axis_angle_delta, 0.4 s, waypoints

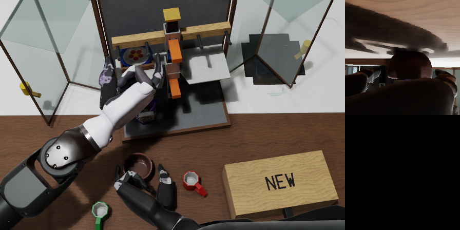R 407 119 28, 87 -3 -49, 2 100 -2, 77, tips -26 75 167, -27 169 168, -36 102 114, -47 103 106, -63 105 95. L 542 134 225, 98 16 14, 17 -98 -9, 75, tips 14 90 156, 12 181 151, 27 113 100, 43 111 100, 65 111 101. Camera 97 54 858, 46 0 -89, 1 -100 0

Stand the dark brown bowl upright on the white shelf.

right position: 0.6 0.3 -0.2; rotation: 0.86 0.52 0.00 1.1; gripper: 7.8; thumb: 0.0 0.0 0.0; index: 0.0 0.0 0.0
left position: 0.0 0.0 0.0; gripper: 8.0; thumb: 0.0 0.1 0.0; index: 0.0 -0.1 0.0; middle: 0.0 0.0 0.0
